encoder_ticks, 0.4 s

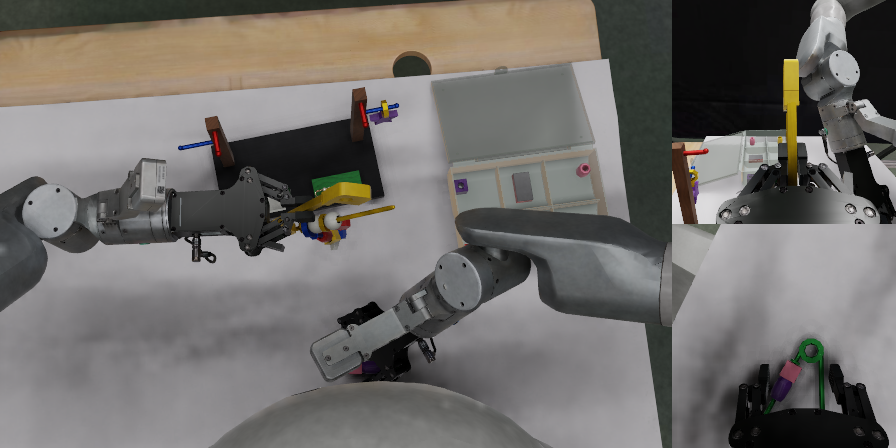R joints 54 43 -103 -107 17 22 38, 187 -20 50, -25 50 -83, 91 40 -4, 55. L joints -56 46 107 -77 -81 -45 -59, 333 28 226, -6 -99 12, -100 7 5, 8. Camera 133 11 1190, 19 -2 -98, -8 -100 0
2659,2532,879,825,2246,2301,2484,55,1409,2566,3266,1172,1131,1534,1380,8

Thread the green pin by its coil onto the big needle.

2647,2514,874,840,2242,2301,2471,56,1409,2566,3266,1172,1131,1534,1380,0
